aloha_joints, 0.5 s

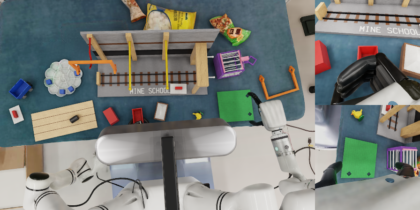R joints 3 -63 -2 -95 -93 86 -11, 292 -376 149, 34 39 -85, 91 8 40, 105, tips -2 71 141, -9 166 143, -18 70 92, -34 75 80, -51 77 69. L joints -23 -107 -4 -66 129 55 83, 303 79 21, 77 1 -64, 2 -100 0, 41, tips -1 94 123, 17 131 147, 20 69 88, 37 74 78, 53 78 69. Camera 193 3 1127, 15 -1 -99, -10 -100 0
[-0.403, -1.873, -0.075, -1.156, 2.258, 0.965, 1.453, 0.40, -0.001, 0.094, 0.123, 0.017, 0.131, 0.147, 0.020, 0.069, 0.088, 0.037, 0.074, 0.078, 0.053, 0.078, 0.069, 0.046, -1.107, -0.039, -1.666, -1.626, 1.499, -0.184, 1.00, -0.002, 0.071, 0.141, -0.009, 0.166, 0.143, -0.018, 0.070, 0.092, -0.034, 0.075, 0.080, -0.051, 0.077, 0.069]

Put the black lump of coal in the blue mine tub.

[-0.392, -1.862, -0.073, -1.185, 2.257, 0.958, 1.473, 0.63, 0.000, 0.090, 0.128, 0.016, 0.139, 0.147, 0.020, 0.069, 0.088, 0.037, 0.074, 0.078, 0.053, 0.078, 0.069, 0.046, -1.107, -0.039, -1.666, -1.626, 1.499, -0.184, 1.00, -0.002, 0.071, 0.141, -0.009, 0.166, 0.143, -0.018, 0.070, 0.092, -0.034, 0.075, 0.080, -0.051, 0.077, 0.069]
